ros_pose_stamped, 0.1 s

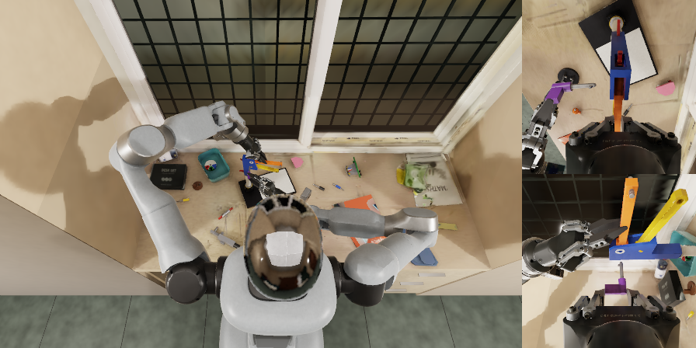R 435 90 288, 61 79 -1, -2 0 -100, 33. L 511 30 280, -7 -51 -86, 99 -14 0, 12. Camera -151 26 1309, 50 2 -86, 0 -100 -2
right_pose: {position: {x: 0.4350, y: 0.0905, z: 0.2883}, orientation: {x: -0.671, y: 0.235, z: -0.224, w: 0.667}}
right_gripper: {position: 0.0332}
left_pose: {position: {x: 0.5115, y: 0.0300, z: 0.2799}, orientation: {x: 0.726, y: 0.633, z: -0.203, w: 0.174}}
left_gripper: {position: 0.0115}

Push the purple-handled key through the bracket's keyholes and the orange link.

right_pose: {position: {x: 0.4352, y: 0.0903, z: 0.2881}, orientation: {x: -0.671, y: 0.235, z: -0.225, w: 0.666}}
right_gripper: {position: 0.0000}
left_pose: {position: {x: 0.5126, y: 0.0369, z: 0.2808}, orientation: {x: 0.726, y: 0.633, z: -0.202, w: 0.175}}
left_gripper: {position: 0.0000}
